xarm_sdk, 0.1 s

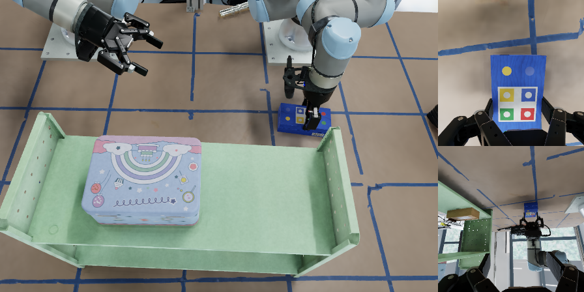R 354 -77 255, 27 87 -40, -95 30 0, 88. L 356 333 36, -1 3 -100, -99 11 1, 76. Camera 889 38 807, -49 5 -87, 1 100 5
right.set_servo_cartesian([354.5, -76.7, 255.4, -180.0, 66.3, -107.4])
right.set_gripper_position(850)
left.set_servo_cartesian([356.1, 333.1, 36.1, 179.4, 1.8, -96.2])
left.set_gripper_position(739)

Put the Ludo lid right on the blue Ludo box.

right.set_servo_cartesian([354.4, -76.7, 255.2, -180.1, 66.3, -107.5])
left.set_servo_cartesian([356.1, 333.0, 33.9, 179.4, 1.8, -96.2])
left.set_gripper_position(394)
